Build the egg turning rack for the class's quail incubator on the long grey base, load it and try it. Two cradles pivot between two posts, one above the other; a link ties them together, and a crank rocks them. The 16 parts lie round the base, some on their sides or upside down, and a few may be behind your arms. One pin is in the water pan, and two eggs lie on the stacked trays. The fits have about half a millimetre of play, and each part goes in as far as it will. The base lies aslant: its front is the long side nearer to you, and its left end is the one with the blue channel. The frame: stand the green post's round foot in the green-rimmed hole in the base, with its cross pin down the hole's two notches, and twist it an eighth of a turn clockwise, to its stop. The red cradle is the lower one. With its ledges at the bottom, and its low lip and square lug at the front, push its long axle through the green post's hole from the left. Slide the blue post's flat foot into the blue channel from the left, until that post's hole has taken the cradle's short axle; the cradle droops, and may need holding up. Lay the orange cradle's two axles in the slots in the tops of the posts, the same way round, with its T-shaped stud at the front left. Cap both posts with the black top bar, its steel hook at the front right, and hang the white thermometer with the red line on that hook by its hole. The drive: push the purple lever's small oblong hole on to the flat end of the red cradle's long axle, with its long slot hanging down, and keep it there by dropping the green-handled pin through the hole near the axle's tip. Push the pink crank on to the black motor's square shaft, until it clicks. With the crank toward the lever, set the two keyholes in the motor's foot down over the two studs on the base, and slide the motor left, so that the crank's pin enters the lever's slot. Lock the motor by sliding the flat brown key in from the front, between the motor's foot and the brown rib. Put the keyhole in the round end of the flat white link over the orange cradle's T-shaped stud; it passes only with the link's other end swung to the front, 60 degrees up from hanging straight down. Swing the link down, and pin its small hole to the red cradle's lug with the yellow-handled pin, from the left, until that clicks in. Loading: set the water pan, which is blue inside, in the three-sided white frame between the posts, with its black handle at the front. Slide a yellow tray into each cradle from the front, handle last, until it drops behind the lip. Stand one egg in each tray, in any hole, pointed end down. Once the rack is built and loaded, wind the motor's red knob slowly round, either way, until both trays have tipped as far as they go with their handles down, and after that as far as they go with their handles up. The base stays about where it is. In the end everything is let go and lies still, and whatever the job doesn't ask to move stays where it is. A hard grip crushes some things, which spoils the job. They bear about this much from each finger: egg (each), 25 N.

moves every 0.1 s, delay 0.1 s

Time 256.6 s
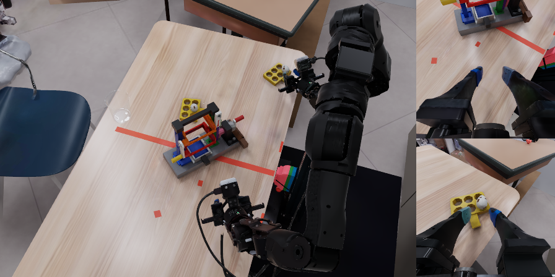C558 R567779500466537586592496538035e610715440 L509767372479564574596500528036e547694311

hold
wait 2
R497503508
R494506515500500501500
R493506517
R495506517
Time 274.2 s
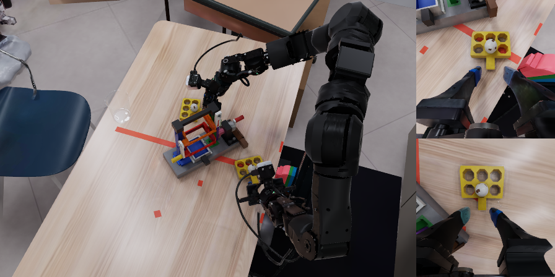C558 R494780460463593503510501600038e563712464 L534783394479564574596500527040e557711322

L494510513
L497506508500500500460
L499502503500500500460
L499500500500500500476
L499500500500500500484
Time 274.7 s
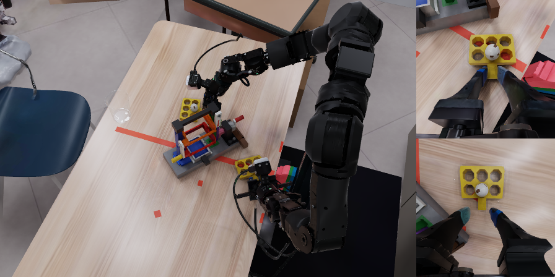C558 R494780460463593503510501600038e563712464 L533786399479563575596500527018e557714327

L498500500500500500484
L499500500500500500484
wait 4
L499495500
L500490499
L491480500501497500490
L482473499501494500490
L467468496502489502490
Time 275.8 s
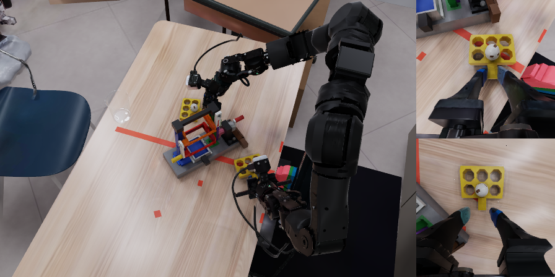C558 R494780460463593503510501600038e563712464 L529780398477564573595499531018e556712324

L458468492503485502490
L457473490503486502490
L459477491503489502490
L466483495502493501490
L469485498501496501490
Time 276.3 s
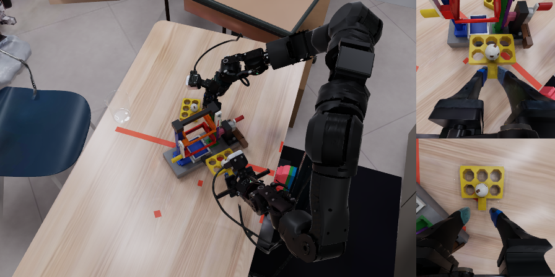C558 R494780460463593503510501600038e563712464 L511769394461561569587499550018e554709321

L481492506
L489496511
L497499509
L499500503
L500500500
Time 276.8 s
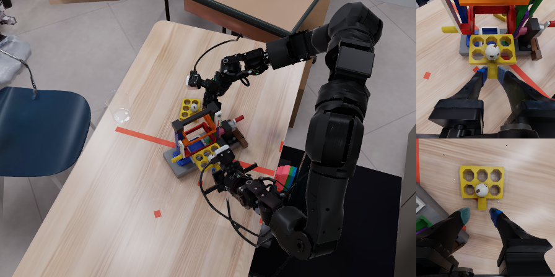C558 R494780460463593503510501600038e563712464 L504766396459561568585499552018e552711323

hold
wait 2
L499498503
L498497506499500500490
L499497506
L498496507
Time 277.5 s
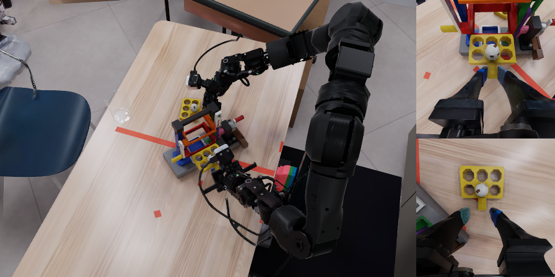C558 R494780460463593503510501600038e563712464 L503766397459562567585500552018e551711323

L497497507499500500490
L497497506
L497498506
L496501507
L496501506
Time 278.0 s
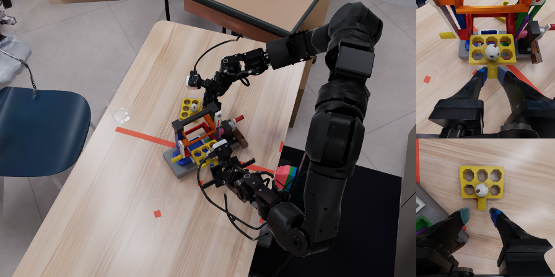C558 R494780460463593503510501600038e563712464 L502766400459562567586500552018e550712325

L496501505
L497501506
L497500506
L496500506
L496500507
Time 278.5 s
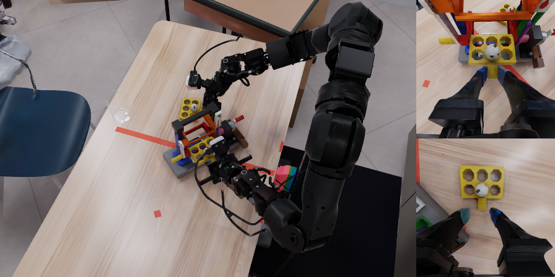C558 R494780460463593503510501600038e563712464 L500766403459562567585500552018e549714328

L497500506
L497500506
L496500506501500500490
L496499506
L496500506502500501490
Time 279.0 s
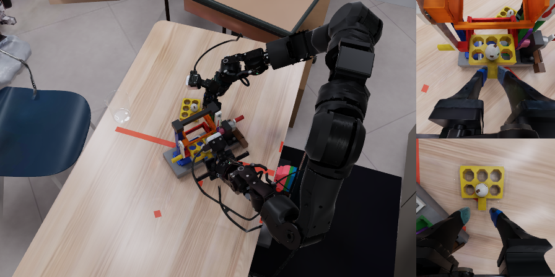C558 R494780460463593503510501600038e563712464 L498766405459562567585500552018e548716330

L496500507
L497500506
L497499507
L496500507501500501490
L496500506
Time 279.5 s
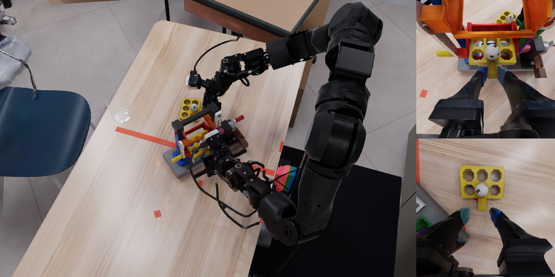C558 R494780460463593503510501600038e563712464 L496766409458560568585500552018e546717333

L497500506
L496499507
L497499506
L497500506
L496500506
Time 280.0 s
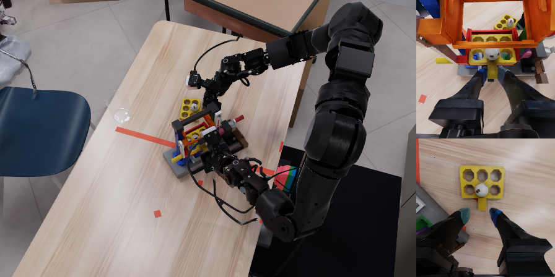C558 R494780460463593503510501600038e563712464 L495766411458559569585500552018e545718335

L496499506
L498500503
hold
hold
hold
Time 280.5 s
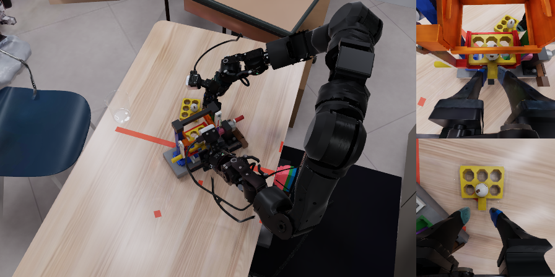C558 R494780460463593503510501600038e563712464 L494766413458560568585500552018e545718336

hold
L501500501502500500490
L501501500
L501501500502500501490
hold
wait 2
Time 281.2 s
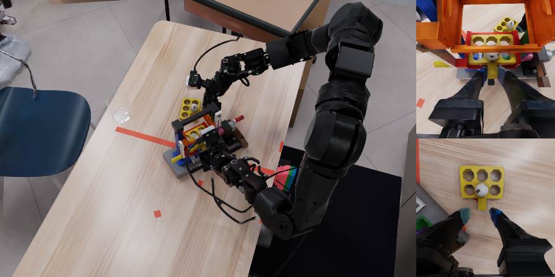C558 R494780460463593503510501600038e562712463 L494766413457558570585500552018e545718336

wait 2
R498504501 L500500500501500500514
R496509501501500499500 L500499500500500500510
R495512500 L503495494500500500507
R495513499 L505491488
R496512501 L509488479
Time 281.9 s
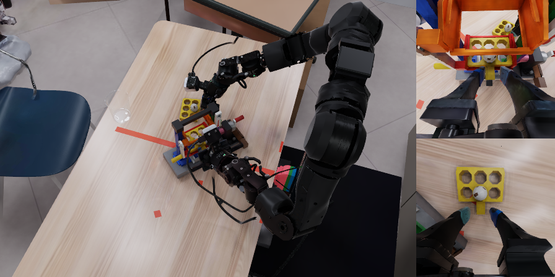C558 R492783461464593504510500600038e560712461 L495764413458556571586500551027e546717335

R497511501 L512484475
R498506500500500500462 L515492466497504500500
R500502500500500500462 L516501458496508501500
R501501499500500500477 L517512447494512500500
R501501499499500500483 L518518442494514499500
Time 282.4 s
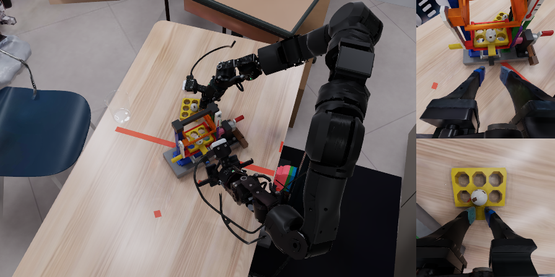C558 R491787462464593504510500599017e556712459 L503761395465558574591502541027e549707320

R501501499499500500483 L513517443494511497500
R501501499500500500483 L512513449494508496500
L507507463496505497500
L505507472497502498500
L502504485
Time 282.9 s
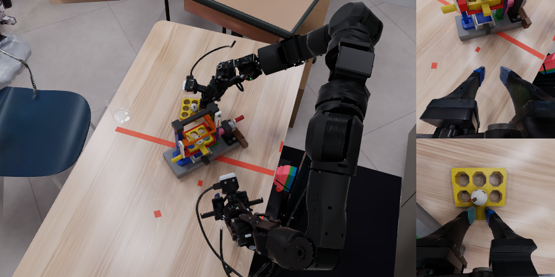C558 R491787462464593504510500600017e556712459 L509766374478562575596500528027e548696312

L501503492
L499501497
L499501497
L499501497
L499501497
L499501498
hold
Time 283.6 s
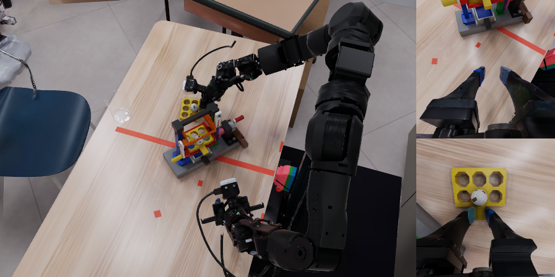C558 R491787462464593504510500600017e557712459 L509767373478563574596500529027e548695312

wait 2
R501496501
R501493501
R501485507500501500490
R501478513
R513472518500506502490
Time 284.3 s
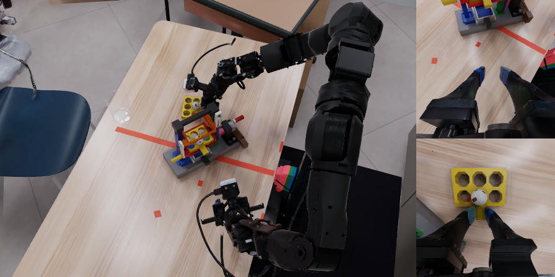C558 R493784463465594504510499599017e560712462 L509767372478564574596500528027e548695312

R525469519499511502490
R545478508499514501490
R555486497500516501490
R562499483499512500490
R560504477499509501490
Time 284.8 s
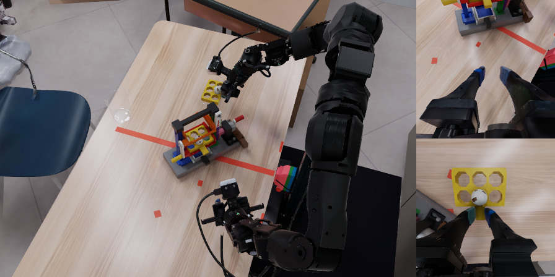C558 R513774468467593514535499594017e580711470 L509767372478564574596500528027e548695312

R555509472499506501490e549502485
R550512471499503501490e545503478
R539513471498502501490
R531513472
R518512477
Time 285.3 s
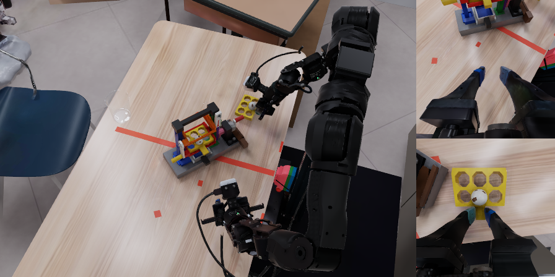C558 R539781456468594516543499590017e602711464 L509767372478564574596500528027e548695312

R512512479e513508474
R504511490e508510475
R501512498
R498507503
R497502501
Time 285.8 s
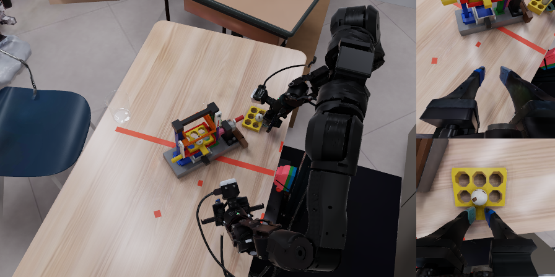C558 R544786449468594515543500590017e606713456 L509767372478564574596500528027e548695312

R496500500
R496500500
R496499501
R496499501
R497499501
R498500501
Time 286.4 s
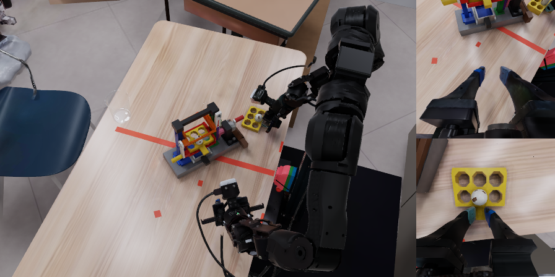C558 R543786449468593515543500590017e606713456 L509767372478564574596500528027e548695312

hold
hold
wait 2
R500499502500500500514
R500499504501500500514
R503490501501500500511
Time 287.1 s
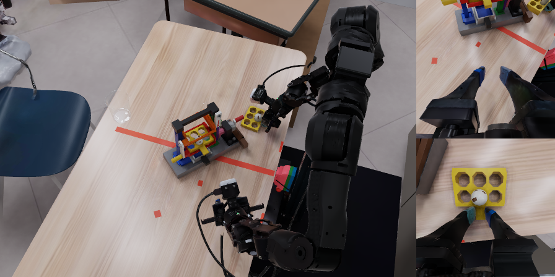C558 R543786450467593515543500590028e607713456 L509767372478564574596500528027e548695312

R507482497e514495493
R505477497500489500505e515490501
R502477496499480499505
R496484501501470500514
R492492501500463500512
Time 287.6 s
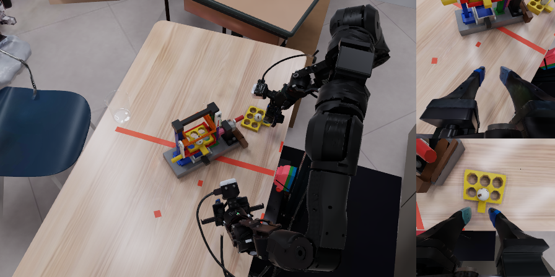C558 R543777450464593507518500598039e608709461 L509767372478564574596500528027e548695312

R490498501500461499515
R490500504502462499510
R491502504502462499514
R491502504501462500510
R490504504501463500515
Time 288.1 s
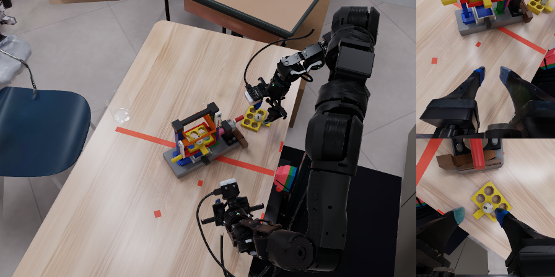C558 R538776448468593483454501589060e600705471 L509767372478564574596500528027e548695312

R491505504502463499511
R491506502501467499514
R491507500500471500509
R495507497500481500505
R498507498500490499500e484497506
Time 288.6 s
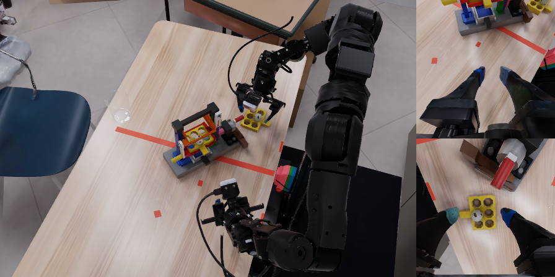C558 R533778449482593468412499547080e589706475 L509767372478564574596500528027e548695312

R501504498500496499500e491496505
R501502501
R501501502
R502501502
R502501502
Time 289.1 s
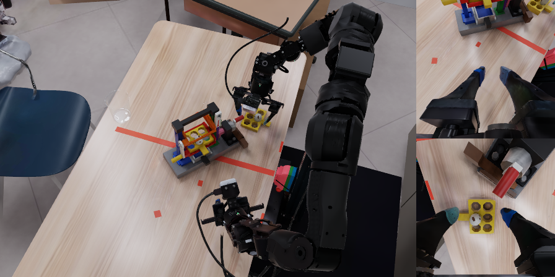C558 R532779447485593467409500541081e586705476 L509767372478564574596500528027e548695312

R502501502
hold
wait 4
R499508498
R497515497
R496517494
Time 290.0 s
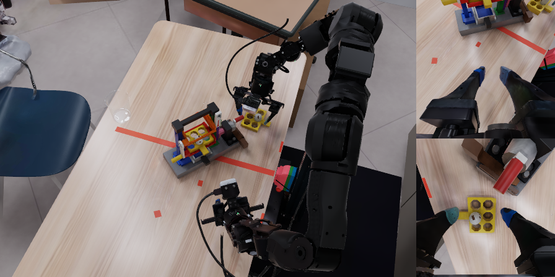C558 R533783448485594468409500542081e585706476 L509767372478564574596500528027e548695312

R496516493e486503498
R497510496500500500460e490499501
R499503499501499500460
R498500499500500501460
R498499498500500501460
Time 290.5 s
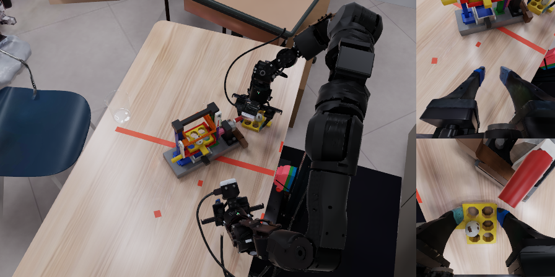C558 R532787447486594468409500542060e581707475 L509767372478564574596500528027e548695312

R498499498500500501460
R499500499500500500460
R499500498
hold
hold
hold
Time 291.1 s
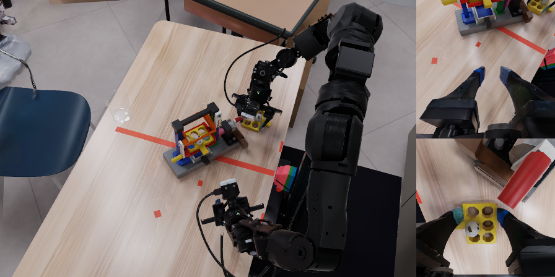C558 R532787447486594468409500542060e582707475 L509767372478564574596500528027e548695312

hold
R499495500
R499491500
R504485497499501501490
R512483496e508484514
R518481484500506501490e514483513
R521478475501509503490
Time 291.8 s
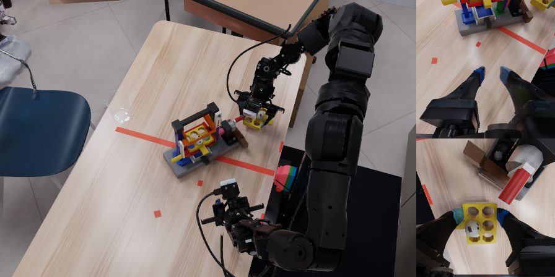C558 R534781445483594470411498546060e584705477 L509767372478564574596500528027e548695312

R513482459500510505490
R505489452500511504490
R492491449498511504490
R487492452498511502490
R481495458498512500490
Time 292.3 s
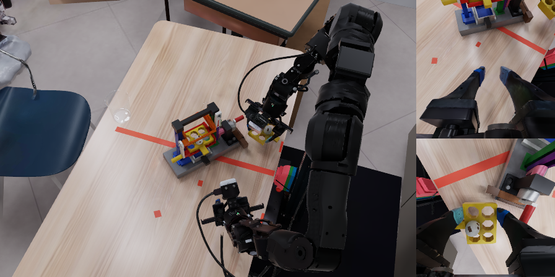C558 R535775427470593478424490564060e587709472 L509767372478564574596500528027e548695312

R477497458497512499490
R474503463498512497490
R471506466498512496490e478520457
R473513469498513496490e479516457
R475518472498514495490
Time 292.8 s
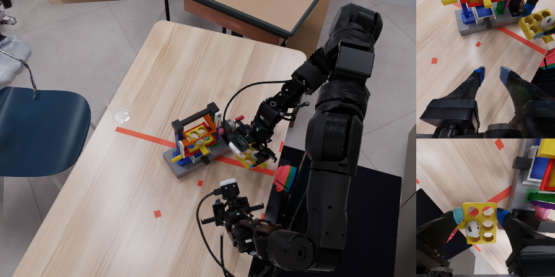C558 R523775406469593480440497580060e577721454 L509767372478564574596500528027e548695312

R479523484499513496490
R478523493499513498490
R488518501501508498490
R495510502501503499490
R498507500
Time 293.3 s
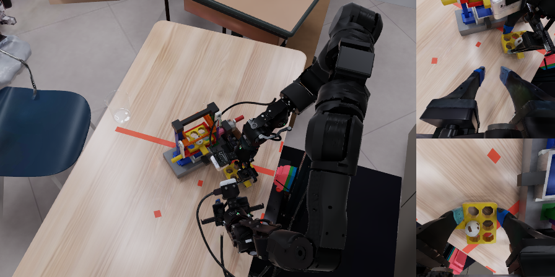C558 R514785399470594485456500590060e570723440 L509767372478564574596500528027e548695312

R499509500
R500506501
R500502500e496499503
Re496499503
R498500501
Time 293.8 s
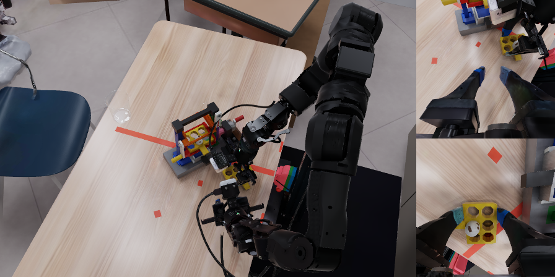C558 R514787398470594484457501590060e569723440 L509767372478564574596500528027e548695312

R499501503
R499501503
R499501502
hold
hold
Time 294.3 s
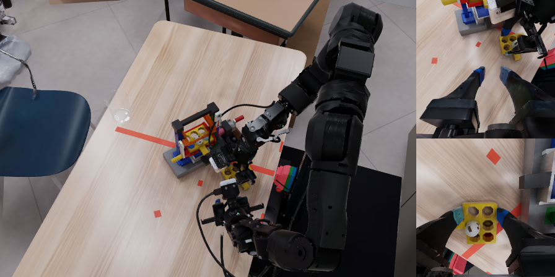C558 R513787399470594485457500590060e569723440 L509767372478564574596500528027e548695312

hold
R501500500500499500514
R501500500500499500514
R500500500500500500511
hold
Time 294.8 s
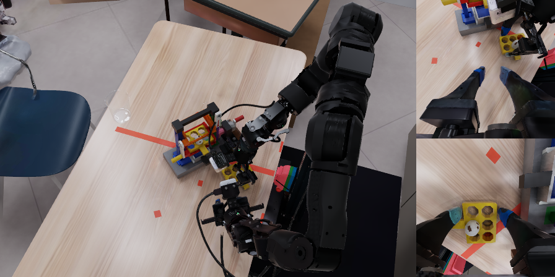C558 R514787399470594485456500590072e569723441 L509767372478564574596500528027e548695312

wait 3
R503493501
R506486503
R511476505
R517470505
R518473520497500505488 L506504506500499500500
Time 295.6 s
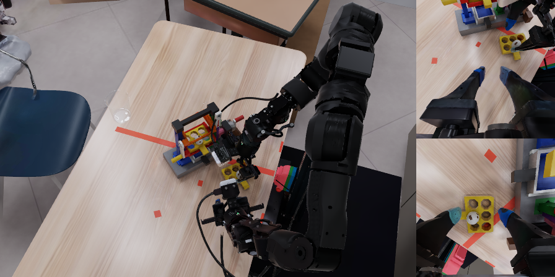C558 R516780401470594485457500590072e572722445 L509767372478564574596500528027e548696312

R518479536494500510488 L511508511500497500500
R518484549494499510482 L525517524501493499508
R514481548494498512488 L536524534501491499508
R510477547495496513483 L541524536501491498509
R511476546495494511488 L535522531501491498505
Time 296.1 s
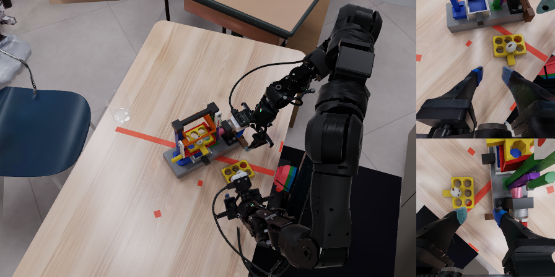C558 R523769421454585475454501589047e588714465 L518775382469564570592501539035e554703315

R508482547496494510486 L526517521501494499500
R507489548497495508491 L519513513500496499500
R505500537499497504495 L509507504
R503509530 L503502502
R503507514
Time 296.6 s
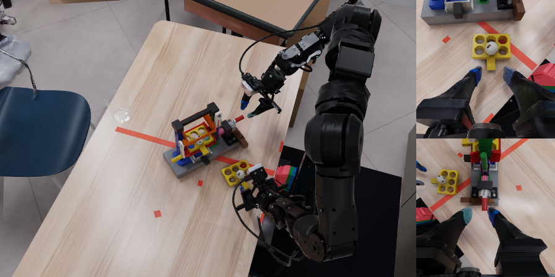C558 R525763442444575465446499584031e597698479 L527781390464564568589500547039e561710321

R502504507
R501501502
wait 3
R501501501
hold
hold
L497505505501501500500
L494510510
L491511512
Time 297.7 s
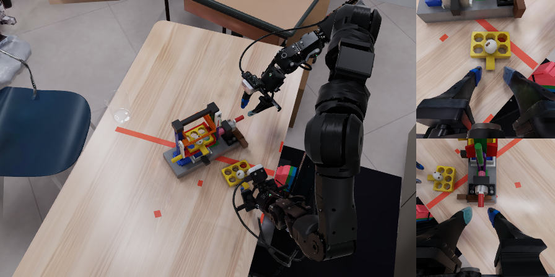C558 R525764444444576466446499584031e597697479 L527783391465564569589499546039e561711323

L492510512
L495506507500500500462
L498501503501500500462
L499500500500500500477
L500500500500500500484
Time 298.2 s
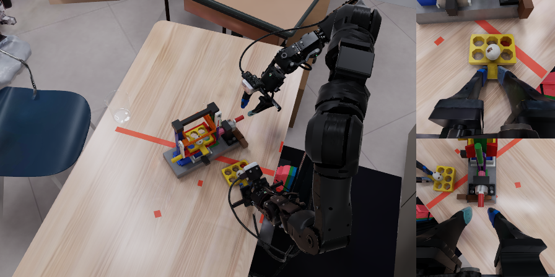C558 R525763444444576466446499584031e597697479 L525786394464563569589500546017e559714327

L499499501501500500484
L499499501500501500484
hold
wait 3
L500495500
L500490500
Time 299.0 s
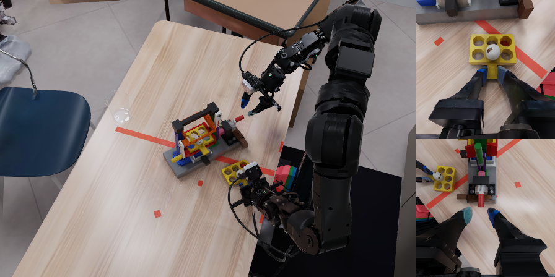C558 R525764444444576466446499584031e597697479 L525786395465564569589500546017e559713326

L492475501502498500490
L485464501502496500490
L474451500503494501490
L470444499504494501490
L470446498503496502490
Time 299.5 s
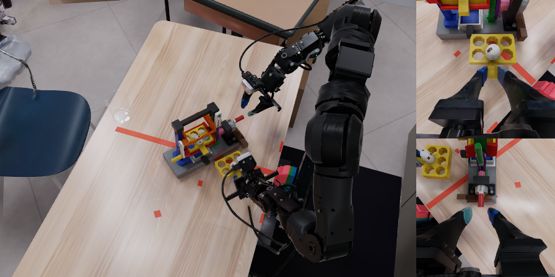C558 R525764444444576466446499584031e597697479 L518770394462563568586498550017e558709320

L472450498502497502490
L476460500
L478467503
L485483508
L489494512e498512510
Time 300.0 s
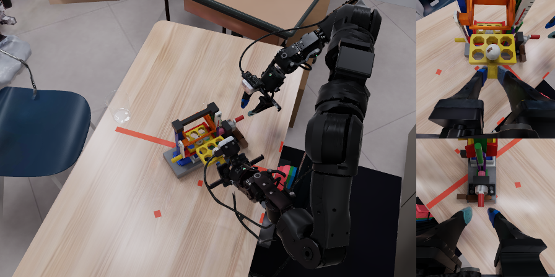C558 R525764444444576466446499584031e597697479 L506751394459562567584498554017e553703316

L495499509
L498500503
L498500499
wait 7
L498500503
L496501505501500502490
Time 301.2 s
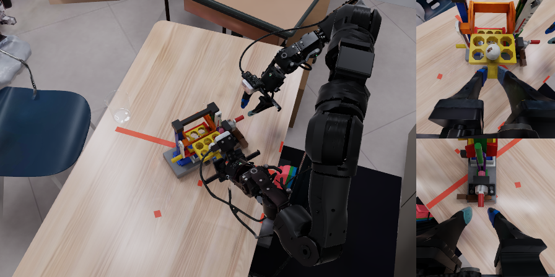C558 R525764444444576466446499584031e597697479 L504750397459561568584498554017e552706318

L497501505
L498502505
L497502506
L497502505
L498502505
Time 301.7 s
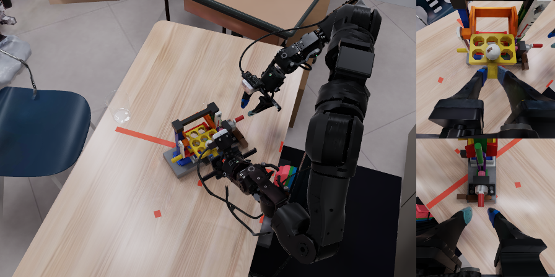C558 R525764444444576466446499584031e597697479 L502751399457559568584499554018e551708320

L497501506
L497501506
L497501506500501501490
L496500506
L497500506
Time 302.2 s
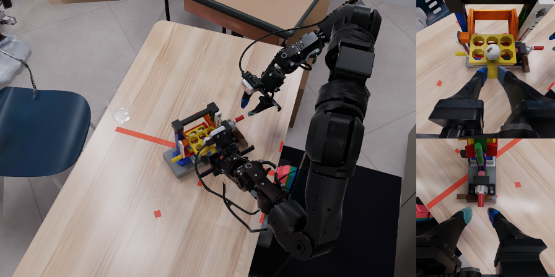C558 R525764444444576466446499584031e597697479 L500751402457559568585499553018e550710323

L497500506
L497500506
L497500505
L497500506501500500490
L497500506
